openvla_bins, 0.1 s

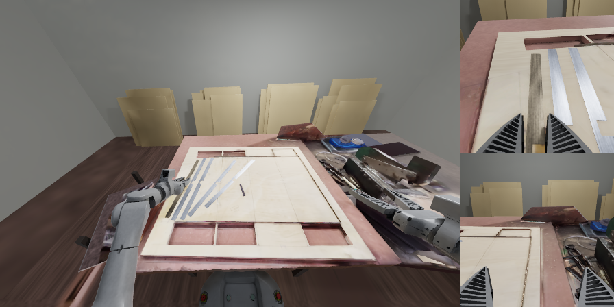R 525 143 486, 0 -30 95, 100 -2 -1, 119. L -268 157 782, 16 -5 99, 99 8 -15, 30. Base. Camera 632, -3 -79 -62

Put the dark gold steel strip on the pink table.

128 128 128 128 128 128 253 128 129 128 128 128 128 65 128 128 128
